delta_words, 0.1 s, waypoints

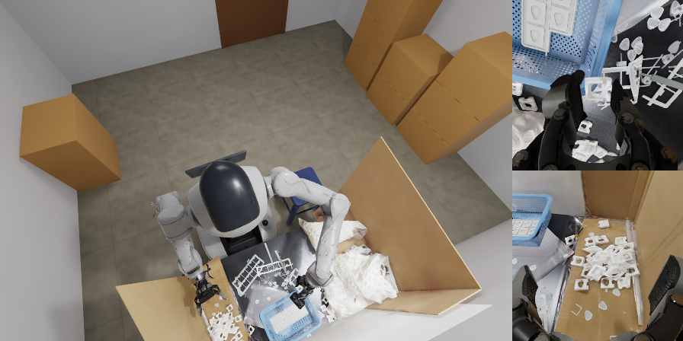R -195 1296 -46, 51 30 -81, -85 2 -53, 121. L 225 1388 40, -25 94 -23, -69 0 72, 26. Camera 1479, 0 89 47, 100 0 0

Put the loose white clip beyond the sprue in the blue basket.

L left 10 near 40 cw 2 close 26
